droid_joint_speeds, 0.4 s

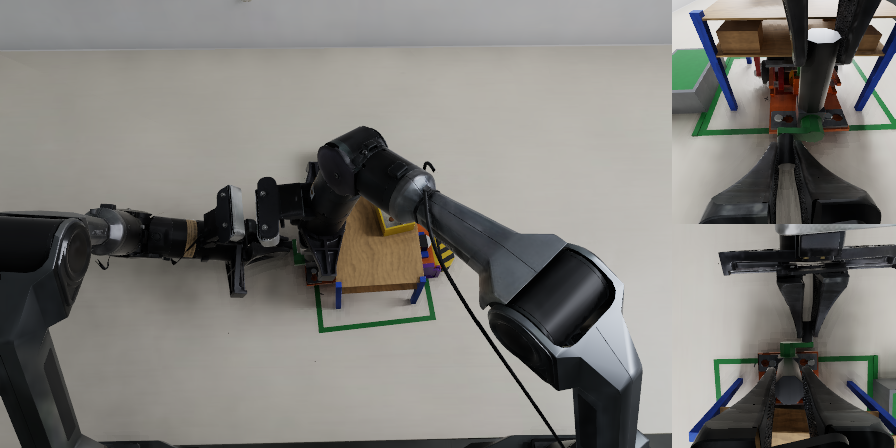R joints 41 121 -96 14 62 -60, 309 36 104, -3 27 -96, 100 9 -1, 22. L joints -4 130 -53 92 -61 -24, 329 82 35, 9 -88 -47, -100 -9 -1, 13. Camera 3 3 850, 41 -1 -91, -2 -100 0

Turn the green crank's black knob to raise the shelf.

[0.00, 0.00, 0.00, 0.00, 0.00, 0.00, 1.00, -0.01, 0.00, 0.01, -0.01, 0.00, 0.01, 1.00]
